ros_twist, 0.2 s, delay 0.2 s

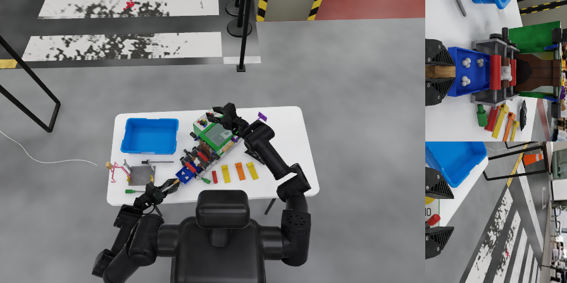R 679 37 270, 64 64 -42, 71 -71 0, 43. L 367 232 28, 65 -64 -42, -70 -71 0, 18. Camera -93 15 1377, 47 1 -88, 1 -100 -1

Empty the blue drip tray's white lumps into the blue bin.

right_twist: {linear: {x: 0.000, y: 0.000, z: 0.000}, angular: {x: 0.00, y: 0.00, z: 0.00}}
right_gripper: {position: 0.042}
left_twist: {linear: {x: -0.114, y: 0.117, z: 0.027}, angular: {x: 0.00, y: -0.02, z: -0.01}}
left_gripper: {position: 0.003}
